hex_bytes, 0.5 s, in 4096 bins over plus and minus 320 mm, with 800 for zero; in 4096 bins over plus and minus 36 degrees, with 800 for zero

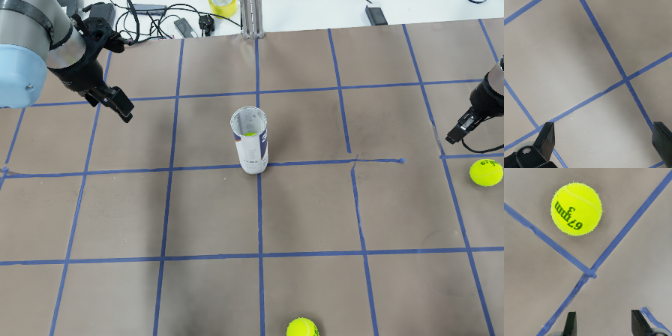R 433 676 378, 0 100 0, -75 0 -66, 52. L -335 566 393, 1 100 0, 88 0 -48, 87. Camera 799, -6 91 41, 100 6 0

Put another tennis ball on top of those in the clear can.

8927DA8327FB8067F9000800800800800800800000
